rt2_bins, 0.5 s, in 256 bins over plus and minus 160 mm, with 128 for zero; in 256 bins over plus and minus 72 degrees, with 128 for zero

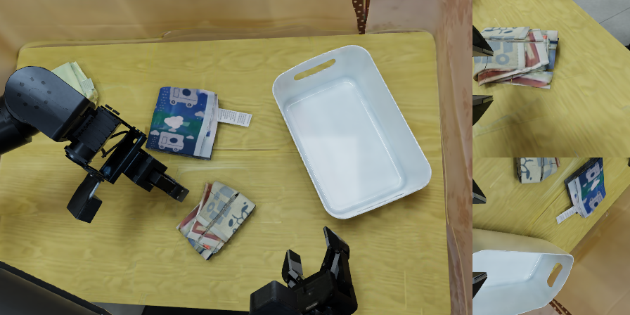R 226 -137 176, 71 39 -58, 69 -54 49, 72. L 234 145 91, -11 -45 -89, 22 86 -47, 43. Camera 202 -126 871, 16 22 -96, 37 -92 -15

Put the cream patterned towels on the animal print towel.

0 141 78 142 162 147 81 83 128 119 127 130 127 128 148
